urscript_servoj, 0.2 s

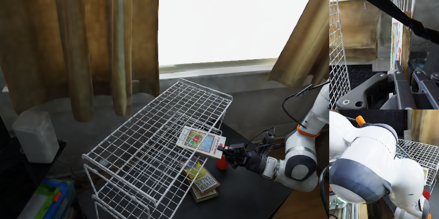R joints -35 71 2 -112 102 91 87, 519 -27 197, 72 69 -1, -1 0 -100, 10. Camera 39 451 869, 72 -32 -61, -35 -93 7
servoj([-0.6062, 1.2319, 0.0323, -1.9499, 1.7826, 1.5891, 1.5269])
rq_move(225)

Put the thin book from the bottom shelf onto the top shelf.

servoj([-0.6000, 1.2273, 0.0339, -1.9522, 1.7947, 1.6054, 1.5192])
rq_move(255)
